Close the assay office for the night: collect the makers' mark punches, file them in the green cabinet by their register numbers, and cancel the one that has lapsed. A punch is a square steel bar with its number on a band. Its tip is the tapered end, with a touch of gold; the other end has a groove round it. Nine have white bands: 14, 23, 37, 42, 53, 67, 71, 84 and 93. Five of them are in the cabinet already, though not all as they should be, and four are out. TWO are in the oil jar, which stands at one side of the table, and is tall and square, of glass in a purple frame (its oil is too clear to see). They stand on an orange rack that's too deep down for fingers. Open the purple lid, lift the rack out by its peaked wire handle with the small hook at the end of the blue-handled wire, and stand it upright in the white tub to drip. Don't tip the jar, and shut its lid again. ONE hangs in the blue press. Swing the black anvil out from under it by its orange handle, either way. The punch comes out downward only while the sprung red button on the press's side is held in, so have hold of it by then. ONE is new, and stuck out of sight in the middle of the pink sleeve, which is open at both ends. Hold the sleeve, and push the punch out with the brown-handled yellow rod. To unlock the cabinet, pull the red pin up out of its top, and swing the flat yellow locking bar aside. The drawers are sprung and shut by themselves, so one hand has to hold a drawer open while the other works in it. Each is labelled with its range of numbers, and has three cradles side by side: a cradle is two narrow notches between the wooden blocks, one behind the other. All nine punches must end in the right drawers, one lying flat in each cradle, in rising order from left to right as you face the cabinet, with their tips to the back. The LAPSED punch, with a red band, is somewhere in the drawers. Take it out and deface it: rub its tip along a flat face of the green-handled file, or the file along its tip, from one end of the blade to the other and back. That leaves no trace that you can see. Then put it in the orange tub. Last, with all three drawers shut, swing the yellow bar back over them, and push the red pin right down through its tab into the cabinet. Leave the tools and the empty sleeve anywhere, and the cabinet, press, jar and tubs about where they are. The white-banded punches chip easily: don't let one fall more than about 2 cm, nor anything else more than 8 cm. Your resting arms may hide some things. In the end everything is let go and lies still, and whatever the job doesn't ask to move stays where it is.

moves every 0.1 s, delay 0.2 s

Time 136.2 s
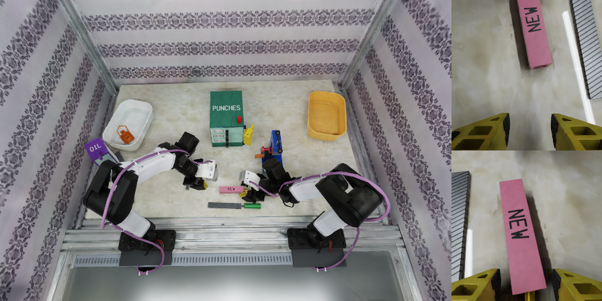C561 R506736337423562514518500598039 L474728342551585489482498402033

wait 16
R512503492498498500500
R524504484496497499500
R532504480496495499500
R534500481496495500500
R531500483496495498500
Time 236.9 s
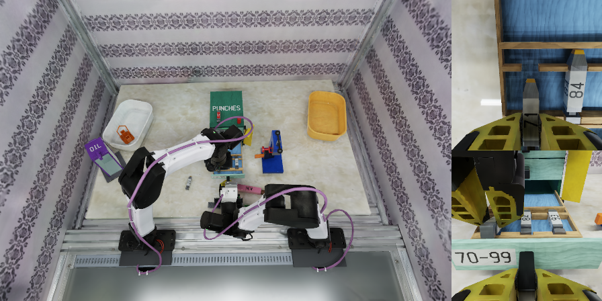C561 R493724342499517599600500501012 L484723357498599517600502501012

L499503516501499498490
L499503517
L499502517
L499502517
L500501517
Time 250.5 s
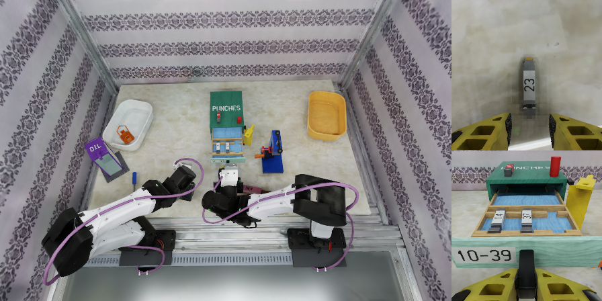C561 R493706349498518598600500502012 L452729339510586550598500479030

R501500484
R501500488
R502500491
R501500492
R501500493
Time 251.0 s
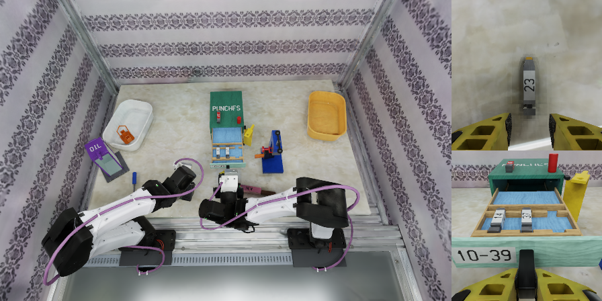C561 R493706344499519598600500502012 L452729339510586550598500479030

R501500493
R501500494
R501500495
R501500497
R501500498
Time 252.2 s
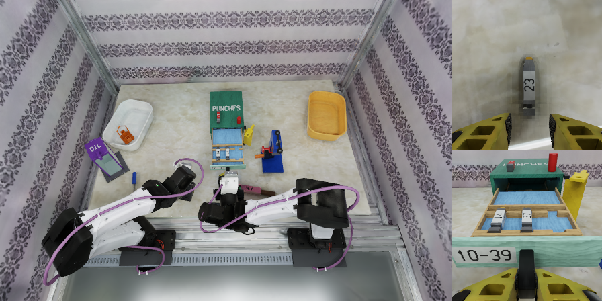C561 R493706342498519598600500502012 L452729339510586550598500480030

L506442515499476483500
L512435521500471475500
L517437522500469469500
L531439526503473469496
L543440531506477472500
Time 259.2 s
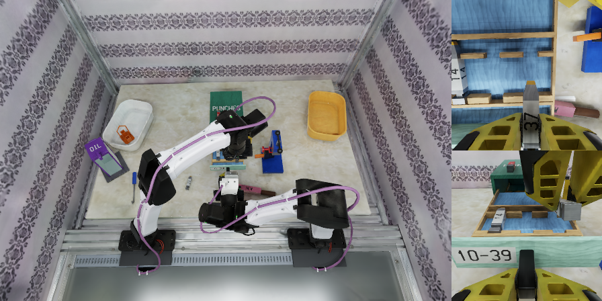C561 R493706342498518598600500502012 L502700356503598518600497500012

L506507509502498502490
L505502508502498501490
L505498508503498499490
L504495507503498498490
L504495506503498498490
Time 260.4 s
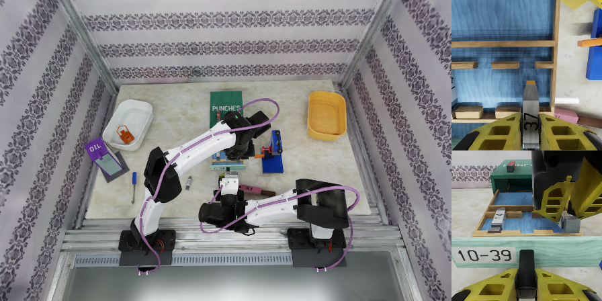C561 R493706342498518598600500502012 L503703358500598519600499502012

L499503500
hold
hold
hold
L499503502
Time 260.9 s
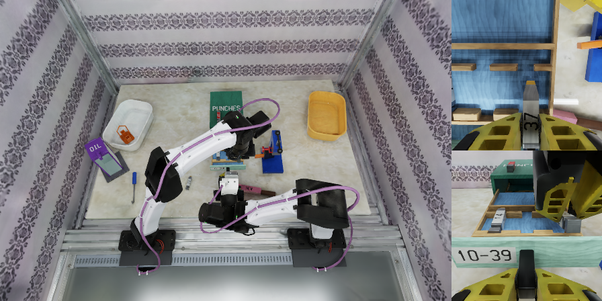C561 R493706342498518598600500502012 L503704358500598518600500503012

L499505504500501500490
L499507506
L498508507
L498509508
L498509508499502500490
L497507508498503500490
L497505507498503501490
L498504507498503501490
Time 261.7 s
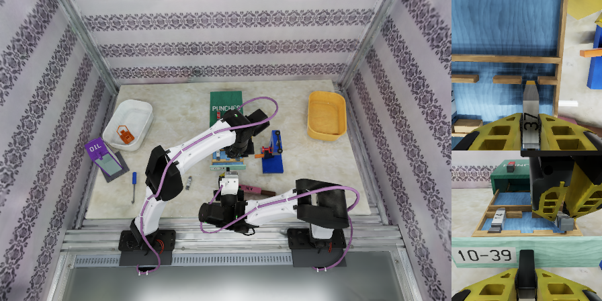C561 R493706342498518598600500502012 L502705361499598519600500505012

L500502508498503501490
L500501509
L499500509499502500490
L499501506
L498501505
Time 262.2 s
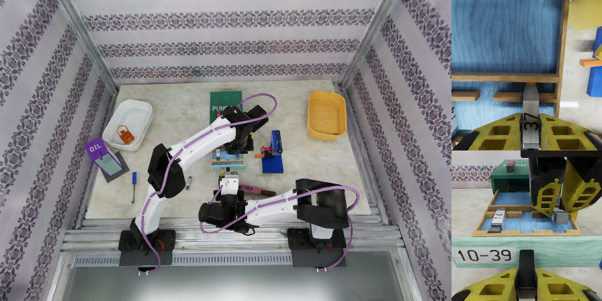C561 R493706342498518598600500502012 L502706364499598518600500504012

L501501506505502500490
L503500506511502499490
L504500508516501499490
L505500510520500498490
L504499510520499498490
L504499509520499498490
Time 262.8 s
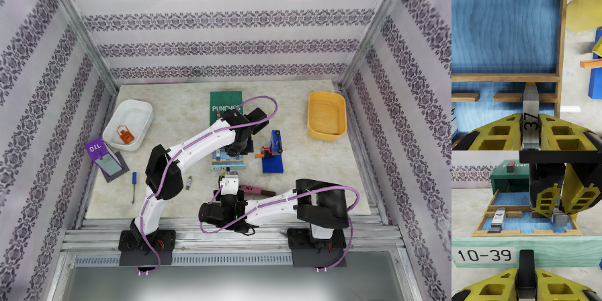C561 R493706342498518598600500502012 L502706364499597524600501502012

L502501504516499499490
L499504500513500500490
L499503501509500499490
L499502501505500499490
L499502501
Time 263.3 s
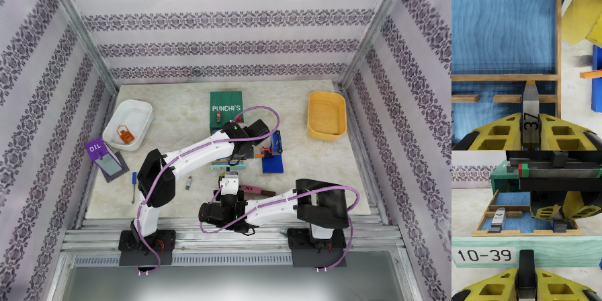C561 R493706342498518598600500502012 L502707364498591541600502501012

L499502500
L499502500
L499502500
L499502500
L499502500
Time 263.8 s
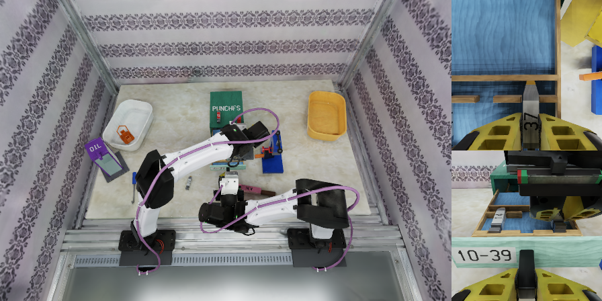C561 R493706342498518598600500502012 L502707364498590543600501501012

L499502500
L495498497493501501490
L491494493485502503490
L489487488479502503490
L487481483476502503490
L488476476480501499490
L490474470483501496490
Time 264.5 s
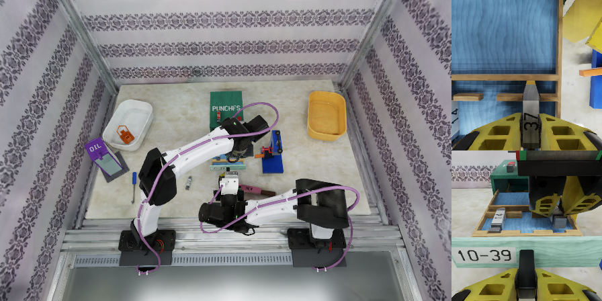C561 R493706342498518598600500502012 L502705364499594534600501502012

L493484467485501496490
L497488470488501495490
L500495479492501497490
L500503486493501499490
L498508489494501502490
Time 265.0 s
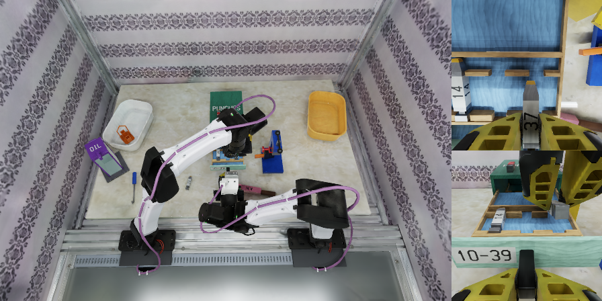C561 R493706342498518598600500502012 L501701360501598520600498503012

L497512490494501503490
L501513494496501503490
L503513498498501502490
L503510498
L502507497
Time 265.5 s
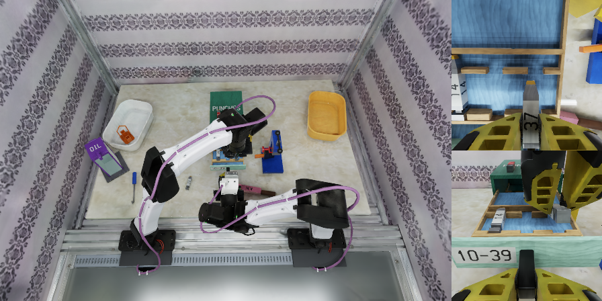C561 R493706342498518598600500502012 L501703359501598519600499504012

L501505497
L501505496
L500505496
L500505496
L500504496
L501503497
L501502497
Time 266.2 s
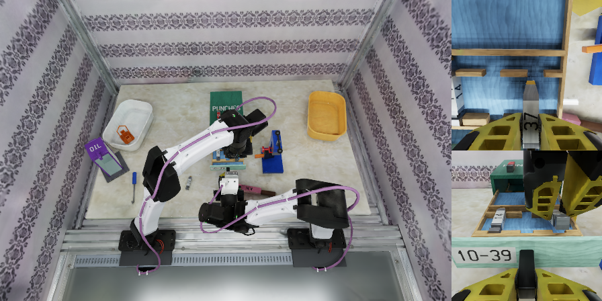C561 R493706342498518598600500502012 L501704359500598518600500504012

L501502497
L501501498
hold
hold
hold
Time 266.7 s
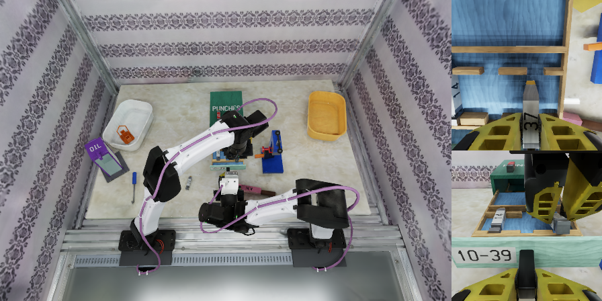C561 R493706342498518598600500502012 L501705359499598517600501503012

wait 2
L502500503
L504501507501501499490
L505502509
L505501511
L504501513501502498490
L503502514
L502501515500502499490
L502501518
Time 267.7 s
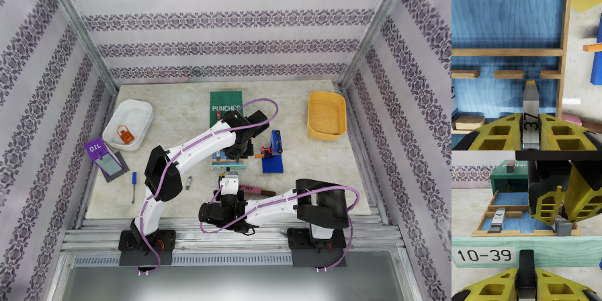C561 R493706342498518598600500502012 L502706359499598517600501502012

L501500519
L499499518
L500500517
L500500515
L503499513507500498490
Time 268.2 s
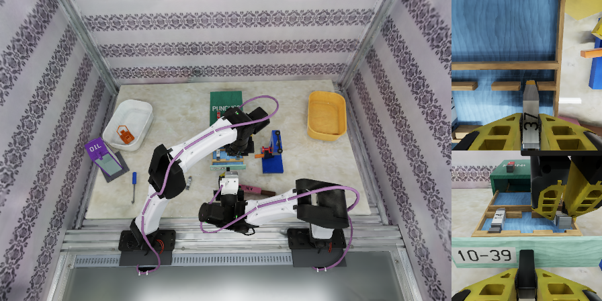C561 R494706342498518598600500502012 L503706362498599516600501501012

L505499513513500497490
L506499515518500497490
L506498519522498496490
L506498518523497496490
L506497517522497496490
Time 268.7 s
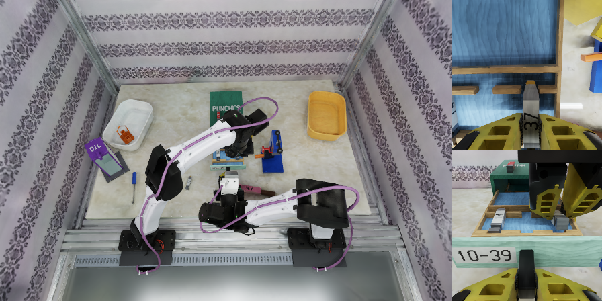C561 R494706342498518598600500502012 L502706362499597523600501500012

L503500513518498497490
L500504508514498499490
L500505508510498500490
L500506508507498500490
L500506508504498500490
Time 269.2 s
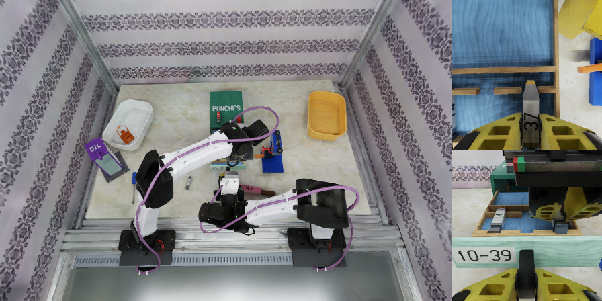C561 R494706342498518598600500502012 L502706362500592540600501500012

L500506508503498500490
L500507508503498500490
L500506508503498499490
L500506508503498499490
L500506508503498500490
L496502503495498501490
L492498497488497502490
L491491490482497502490
L488485483478498502490
L489475480481499498490
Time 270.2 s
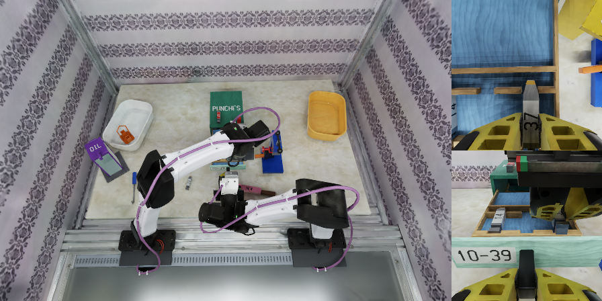C561 R494706342498518598600500502012 L502706362498593538600502500012

L490470479485499494490
L491477480488499494490
L492482483490499494490
L495491491493498496490
L496499498496498499490
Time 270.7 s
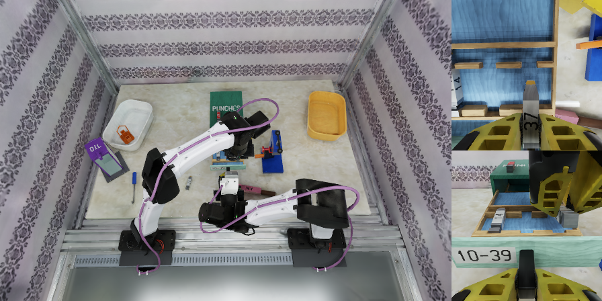C561 R494706342498518598600500502012 L502702357500598520600499501012

L495503501497498501490
L494507503497498503490
L498508506499498502490
L501505509502499501490
L501500508503499500490
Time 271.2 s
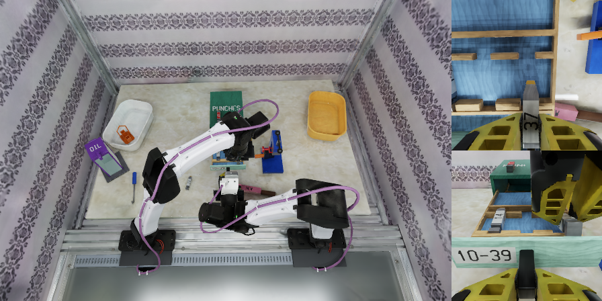C561 R494706342498518598600500502012 L503704356501599516600499501012

L500499508503499500490
L499500507
L498499507
L498499507
L498499507
L499499506
L499499505
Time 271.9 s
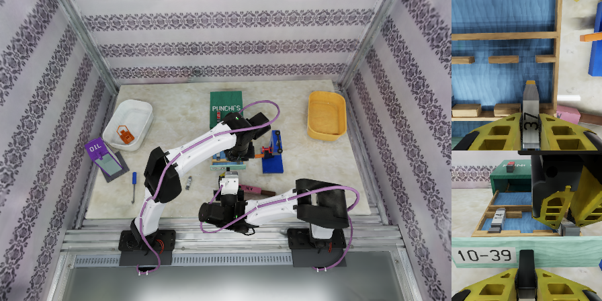C561 R494706342498518598600500502012 L503705356499599516600500501012

L500498504
L500498503
L500498502
L501497502
L501497501
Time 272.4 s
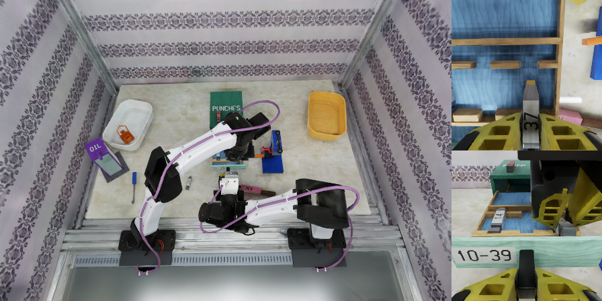C561 R494706342498518598600500502012 L502705357498598517600501501012

L501497500
L500498500
L500498500
L500498500
L500498500
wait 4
L501499503
L501500506500500498490
L501502508
L501505508
L501506506
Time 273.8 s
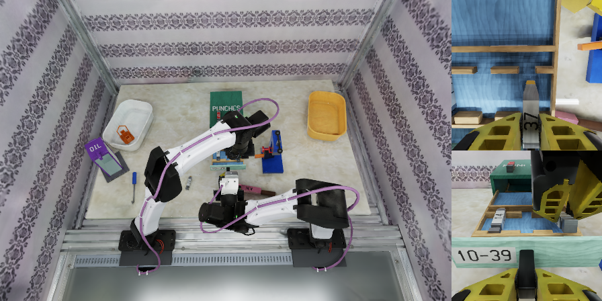C561 R494706342498518598600500502012 L503704359500598519600499502012

L502508505
L501509505498503501490
L500509506498503502490
L501507507498503501490
L500506506497503502490
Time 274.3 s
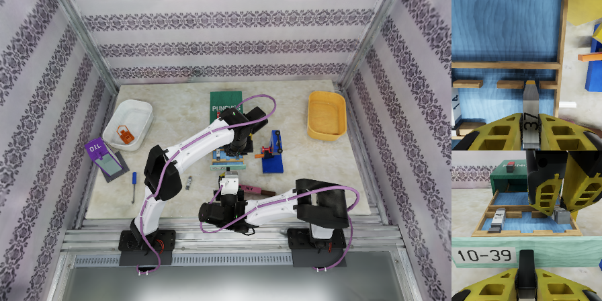C561 R494706342498518598600500502012 L502704362501598519600498504012

L500505506497503502490
L500505506498503501490
L500506506498503501490
L500506506
L503506506505502500490
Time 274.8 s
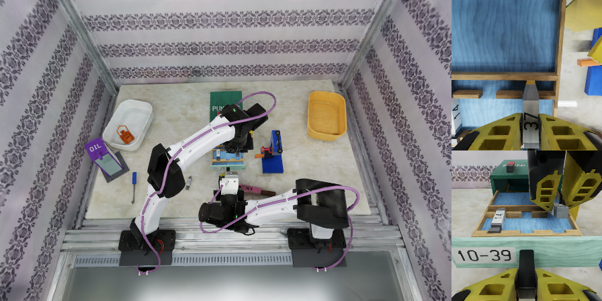C561 R494706342498518598600500502012 L502704364500598518600499504012

L505505507511501500490
L506505509517501499490
L507502512521500499490
L506498512523499498490
L506497510522498497490
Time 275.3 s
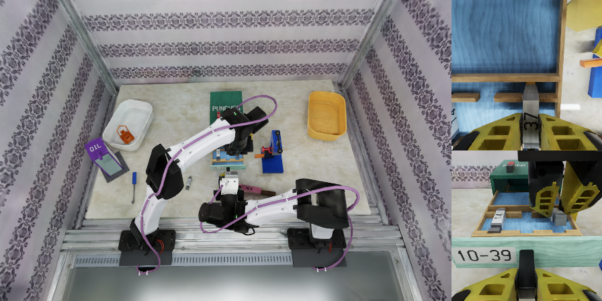C561 R494706342498518598600500502012 L502706364499597523600500502012

L503500506518499498490
L500504501514499500490
L500503501510500500490
L500503502507500500490
L499502502504500500490
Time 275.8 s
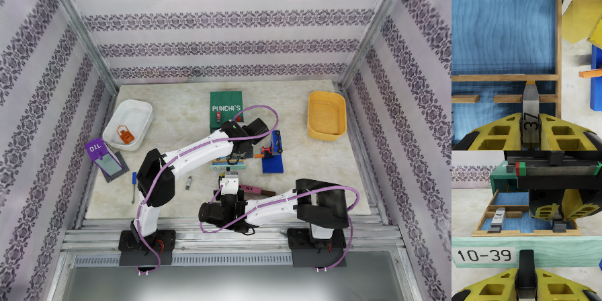C561 R494706342498518598600500502012 L502707364499592539600501501012

L500502501504500500490
L500502501503500500490
L500502501503500500490
L500502501
L500502501
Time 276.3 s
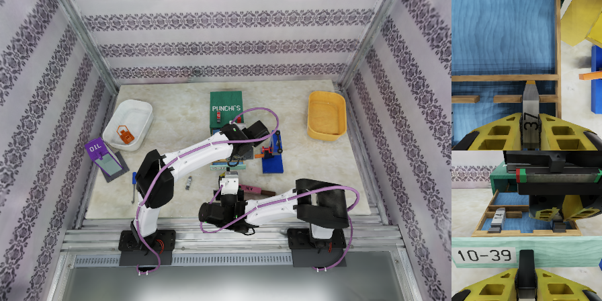C561 R494706342498518598600500502012 L502707364499591542600501501012

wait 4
L498497499
L497492496
L497492496500499501514
L497492496500500501509
L496492497500499501507
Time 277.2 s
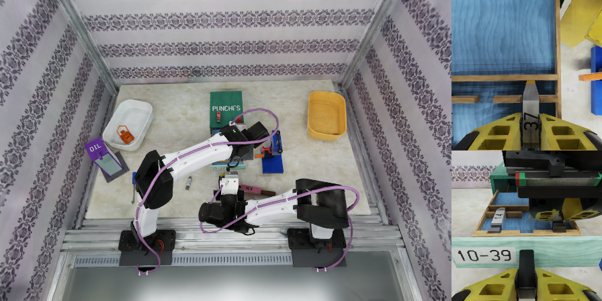C561 R494706342498518598600500502012 L502707364499590544600501501012

L497493496
L498493496
L498493495
L498493495
L497488494
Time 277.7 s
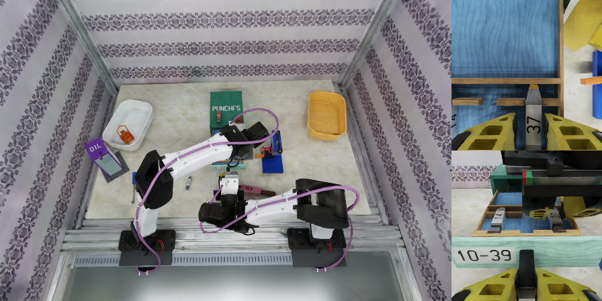C561 R494706342498518598600500502012 L502707364498589545600501503021

L496484494498501501500
L494478491497501501500
L492474488495502502500
L488476489495502498500
L485480489495502494500
L475484488496502488500
